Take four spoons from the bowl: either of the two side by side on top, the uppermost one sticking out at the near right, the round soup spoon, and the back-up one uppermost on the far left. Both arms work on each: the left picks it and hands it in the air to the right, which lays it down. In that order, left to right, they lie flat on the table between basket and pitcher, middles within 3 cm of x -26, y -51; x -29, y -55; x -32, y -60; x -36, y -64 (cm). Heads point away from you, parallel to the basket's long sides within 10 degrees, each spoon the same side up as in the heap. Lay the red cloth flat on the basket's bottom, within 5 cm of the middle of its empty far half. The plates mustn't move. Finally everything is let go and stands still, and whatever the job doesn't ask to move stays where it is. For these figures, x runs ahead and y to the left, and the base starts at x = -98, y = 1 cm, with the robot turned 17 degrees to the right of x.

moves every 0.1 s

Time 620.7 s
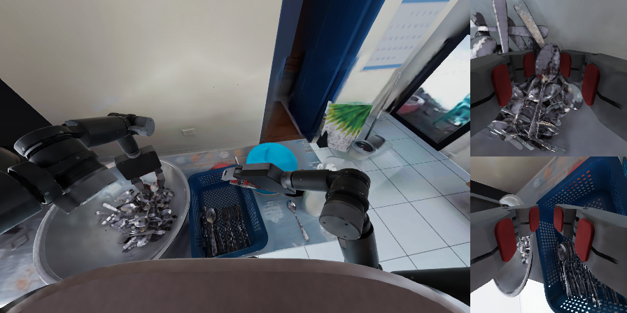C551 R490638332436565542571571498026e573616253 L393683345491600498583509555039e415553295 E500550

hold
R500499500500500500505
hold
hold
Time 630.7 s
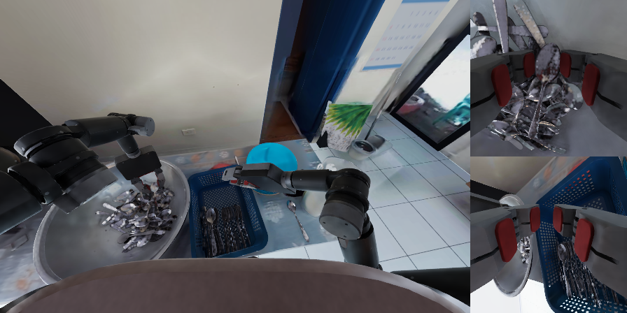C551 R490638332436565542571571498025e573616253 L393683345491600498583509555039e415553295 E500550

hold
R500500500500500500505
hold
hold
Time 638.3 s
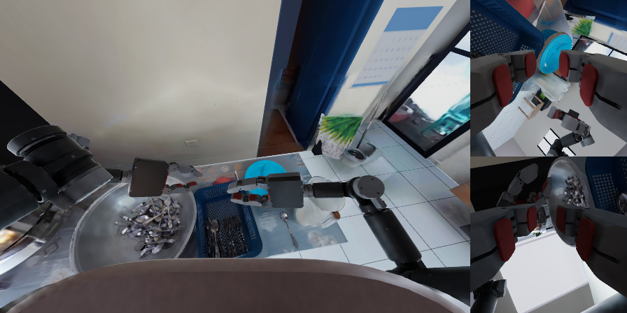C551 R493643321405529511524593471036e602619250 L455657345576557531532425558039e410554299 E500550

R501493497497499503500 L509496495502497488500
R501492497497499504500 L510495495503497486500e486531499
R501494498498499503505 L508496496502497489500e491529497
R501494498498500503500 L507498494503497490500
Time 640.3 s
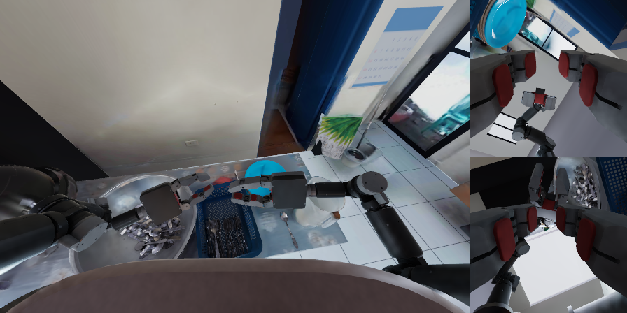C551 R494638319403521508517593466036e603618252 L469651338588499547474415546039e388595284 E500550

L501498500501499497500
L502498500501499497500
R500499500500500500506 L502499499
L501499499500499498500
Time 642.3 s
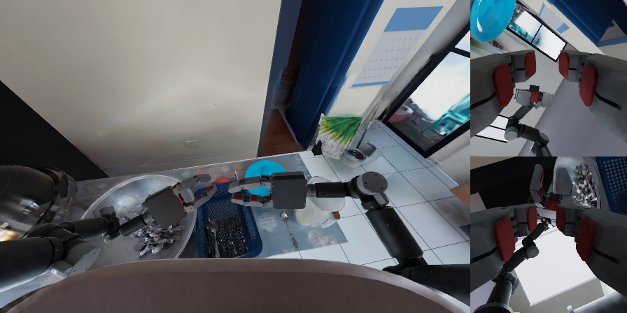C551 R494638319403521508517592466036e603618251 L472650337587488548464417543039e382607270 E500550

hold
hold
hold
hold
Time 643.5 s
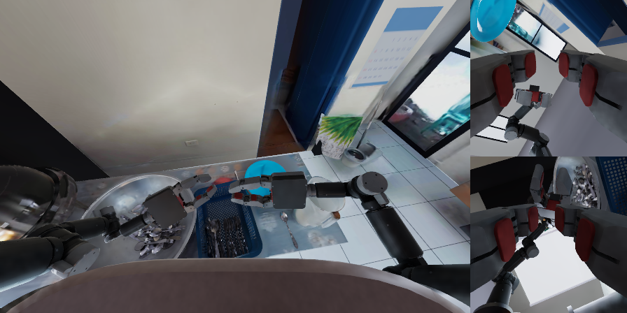C551 R494638319403521508517593466034e603618251 L472650337587488548464417543039e382607270 E500550

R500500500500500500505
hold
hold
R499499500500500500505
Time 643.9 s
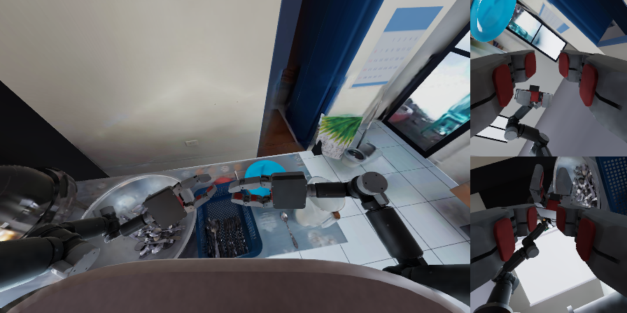C551 R494638319403521508517593466036e603618251 L472650337587488548464417543039e382607270 E500550

R499499501
hold
hold
hold
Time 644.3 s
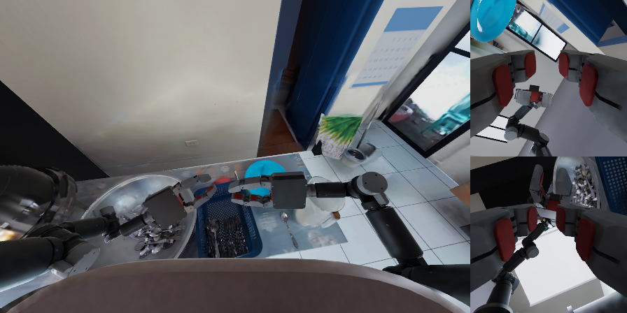C551 R494639319403521508517592466033e603618251 L472650337587488548464417543039e382607270 E500550

hold
hold
hold
hold
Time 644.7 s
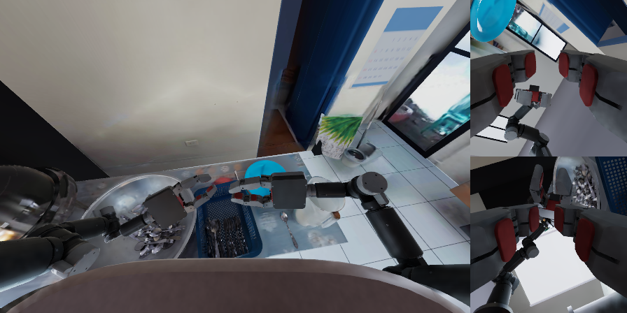C551 R494639319403521508517592466032e603618251 L472650337587488548464417543039e382607270 E500550

hold
hold
hold
hold
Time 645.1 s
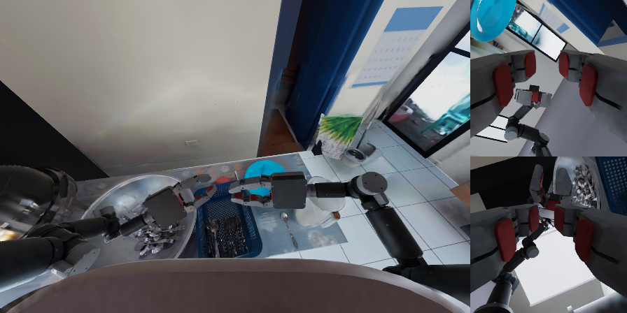C551 R494639319403521508517592466033e603618251 L472650337587488548464417543039e382607270 E500550

R500500500500500500506
hold
hold
R500499500500500500507
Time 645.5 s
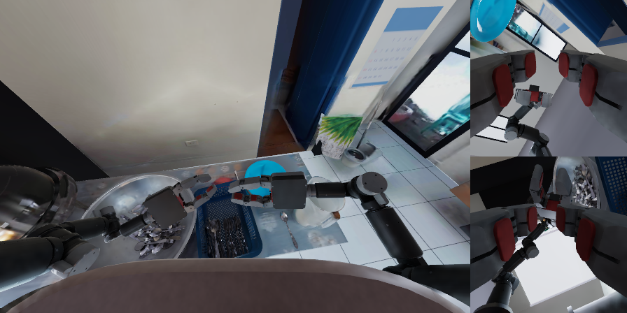C551 R494639319403521508517592466036e603618251 L472650337587488548464417543039e382607270 E500550

hold
hold
hold
hold
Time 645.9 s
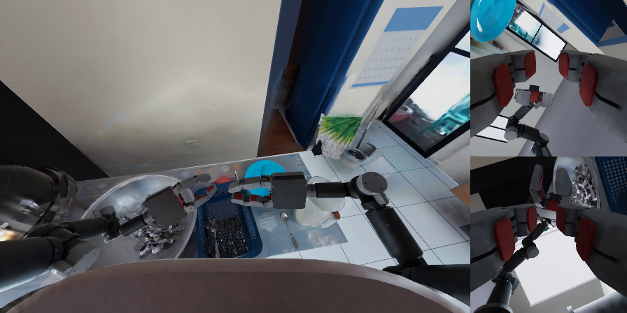C551 R494639319403521508517592466035e603618251 L472650337587488548464417543039e382607270 E500550

hold
hold
hold
hold
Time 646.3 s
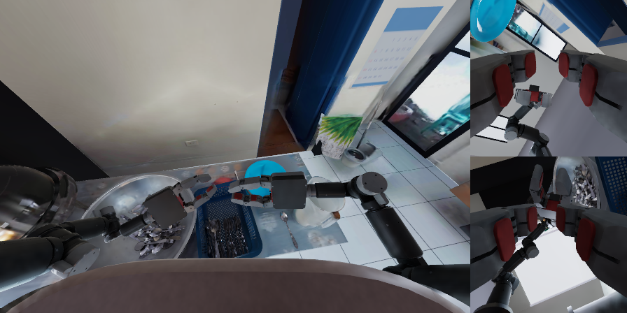C551 R494639319403521508517592466036e603618251 L472650337587488548464417543039e382607270 E500550

hold
R500499500500499500506
hold
Le503497504
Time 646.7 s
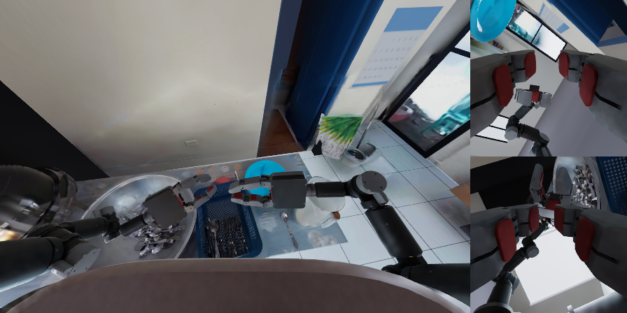C551 R494638319403521508517592466033e603618252 L472650337587488549464417543039e382607270 E500550

Le503497504
Le503497503
Le503497503
Le503497503
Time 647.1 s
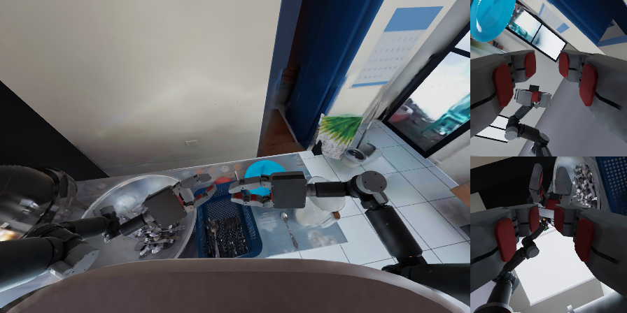C551 R494638319403521508517592466029e603618252 L472650337587488548464417543039e382607270 E500550

R500500500500500500506 Le503497503
Le503497503
Le503497503
R500499500500500500505 Le503497503
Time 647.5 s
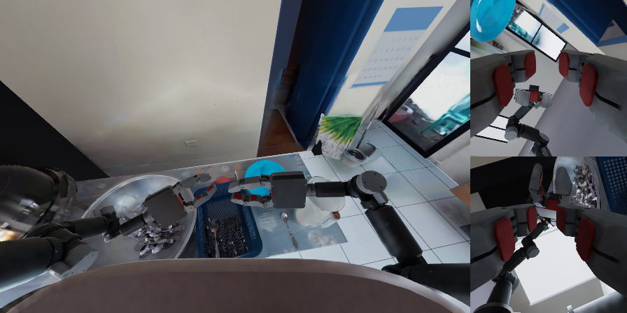C551 R494639319403521508517592466037e603618252 L472650338587488548464417543039e382607271 E500550

Le503497503
Le503497503
Le503497503
Le503497503
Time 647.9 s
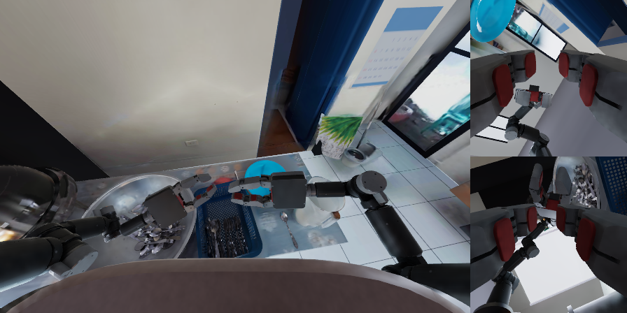C551 R494639319403521508517592466035e603618252 L472650337587488549464417543039e382607271 E500550

Le504497503
Le503497503
R500500500500500500505 Le503497503
Le504497503
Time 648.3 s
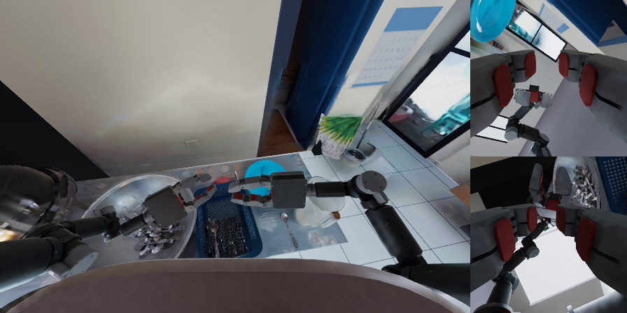C551 R494639319403521508517592466036e603618252 L472650338587488549464417543039e382607271 E500550

Le503497503
Le503497503
Le503497503
Le504497503
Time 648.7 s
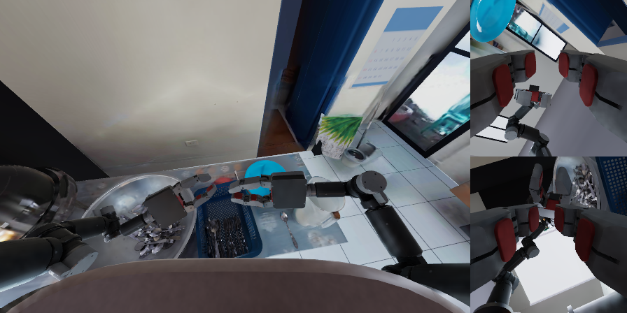C551 R494639319403521508517592466032e603618252 L472650337587488549464417543039e382607271 E500550

Le504497503
Le504497503
Le503497503
Le503497503
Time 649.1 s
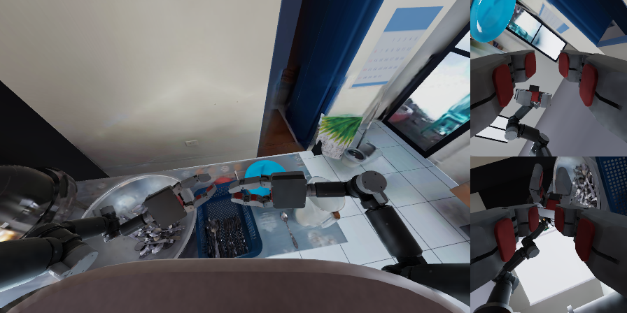C551 R494639319403521508517592466034e603618252 L472650337587488549464417543039e382607271 E500550

R500499500500500500505 Le503497504
Le503497504
Le503497504
R500500500500500500507 Le503497504
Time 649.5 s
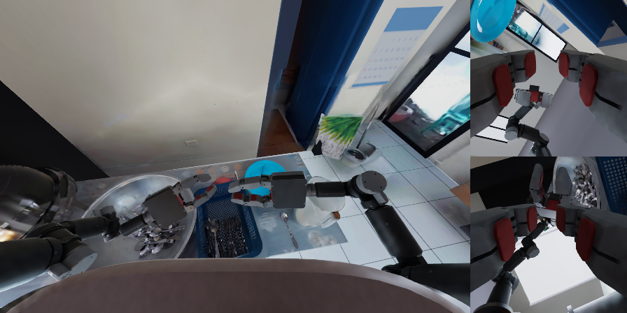C551 R494639319403521508517592466036e603618252 L472650337587488549464417543039e382607271 E500550

Le503497504
Le503497504
R500499500500500500506 Le503497504
Le503497504
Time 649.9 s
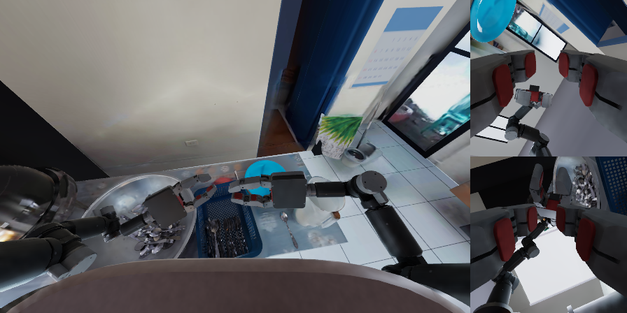C551 R494639319403521508517593466036e603618252 L472650337587488549464417543039e382607271 E500550

Le504497504
Le503497504
Le503497504
Le504497504
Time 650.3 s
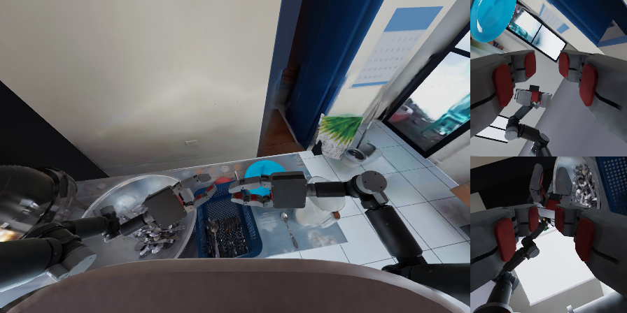C551 R494639319403521508517592466031e603618252 L472650337587488549464417543039e382607271 E500550

Le504497504
R499499500500500500505 Le503497504
Le503497504
Le504497504
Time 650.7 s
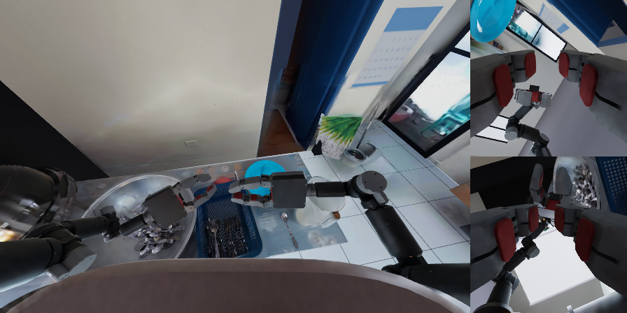C551 R494638319403521508517592466034e603618252 L472650337587488549464417543039e382607271 E500550

R500500500500500500505 Le504497503
Le503497504
Le503497504
R500499500500500500506 Le503497504
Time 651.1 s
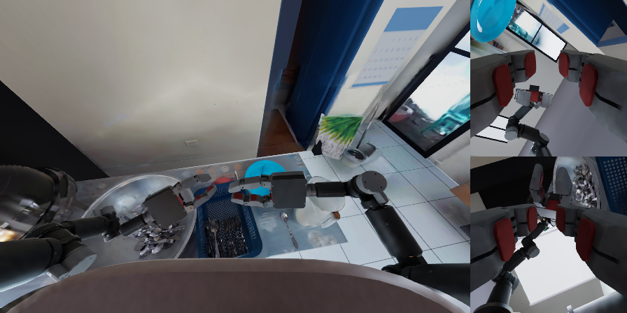C551 R494639319403521508517592466036e603618252 L472650337587488549464417543039e382607271 E500550

Le504497504
Le504497504
Le503497504
Le503497504
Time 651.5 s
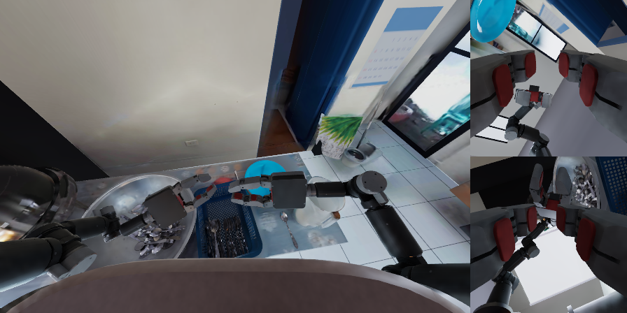C551 R494639319403521508517592466035e603618252 L472650338587488549464417543039e382607271 E500550

Le504497504
Le504497504
R500500500500500500507 Le503497504
Le503497504
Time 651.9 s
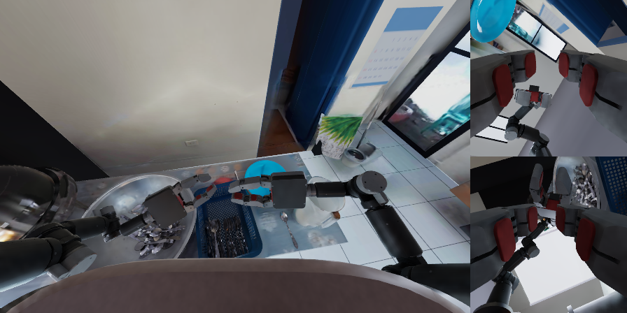C551 R494639319403521508517592466032e603618252 L472650338587488549464417543039e382607271 E500550

Le504497504
R500499500500500500507 Le503498504
Le503497504
Le503498504
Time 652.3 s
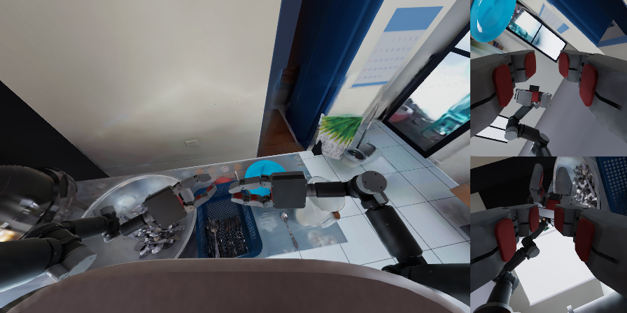C551 R494638319403521508517592466033e603618252 L472650337587488549464417543039e382607271 E500550

R500499500500500500506 Le503498504
Le503498504
Le503498504
Le503498504
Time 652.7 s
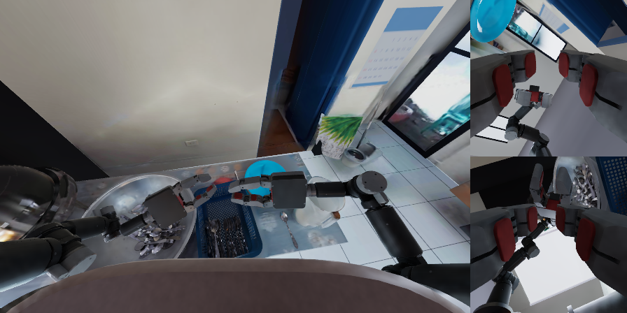C551 R494638319403521508517593466036e603618252 L472650337587488549464417543039e382607271 E500550

Le503498504
Le503498503
Le503498504
Le503498504
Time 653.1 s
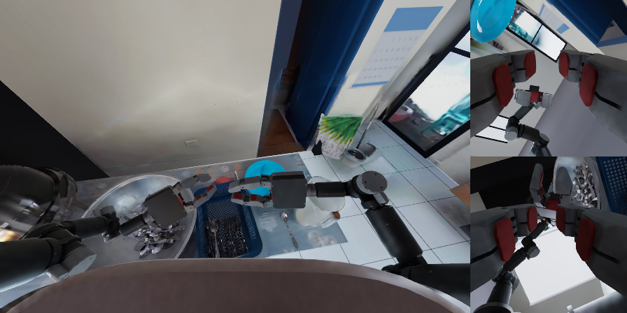C551 R494638319403521508517593466036e603618252 L471650338587488549464417543039e382607271 E500550

Le503498504
Le503498503
Le503498504
Le503498504
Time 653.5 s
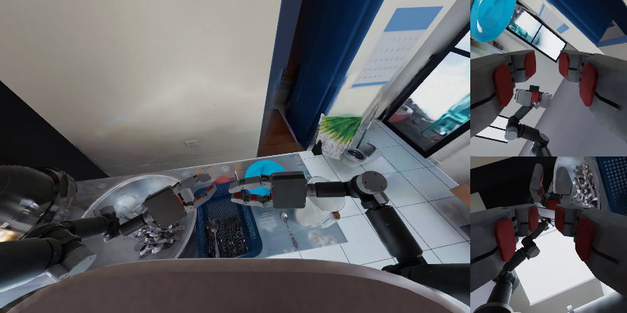C551 R494638319403521508517593466031e603618252 L472650338587488549464417543039e382607271 E500550

Le503498504
R500500500500500500505 Le503498504
Le503498504
Le503498503
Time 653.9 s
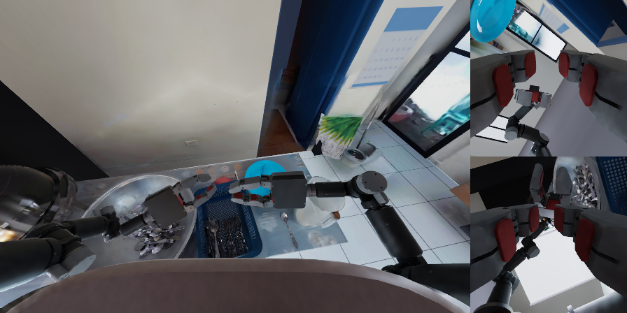C551 R494638319403521508517592466033e603618252 L472650337587488549464417543039e382607271 E500550

R500500500500500500505 Le503498503
Le503498504
Le503498504
Le503498504
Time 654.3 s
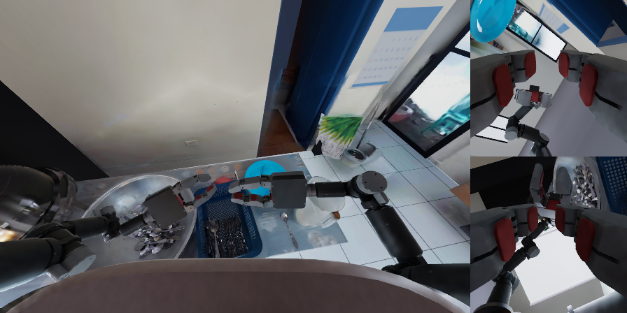C551 R494638319403521508517592466035e603618252 L472650337587488549464417543039e382607271 E500550

Le503498504
Le503498504
Le503498503
R500499500500500500506 Le503498504
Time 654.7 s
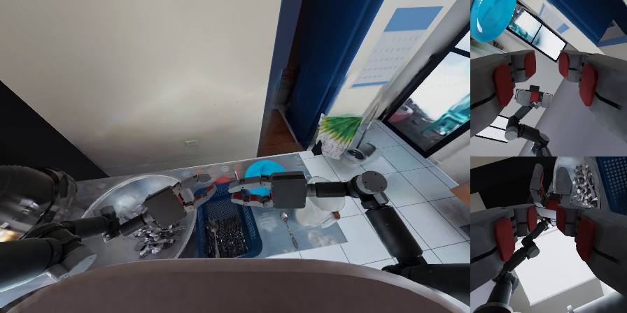C551 R494638319403521508517593466036e603618252 L472650337587488549464417543039e382607271 E500550

Le503498504
Le503498504
Le503498503
L501499499e503498503
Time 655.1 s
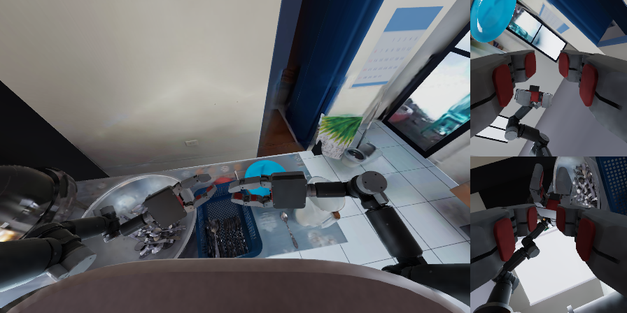C551 R494638319403521508517593466033e603618252 L472650337587488549464417543039e382607271 E500550

L503496496499501498500e502500500
L507494491498503497500e500503495
L509490490499504496500e498505491
L510488489499504495500e494508485
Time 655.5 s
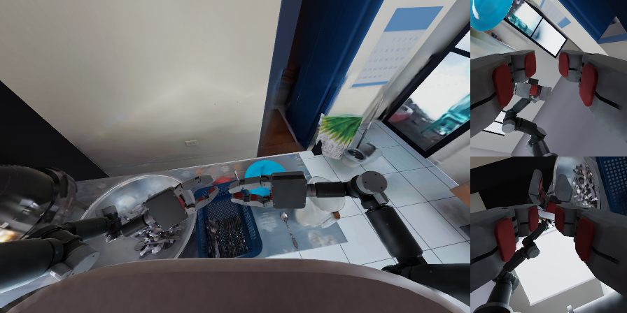C551 R494638319403521508517593466032e603618252 L475646334588484545462420546039e382608269 E500550

L509487486499505495500e493510481
R499500500500500500506 L511493477498507496500e497511478
R500499500 L505491486500505497500e500511476
L501492489501505499500e499510475
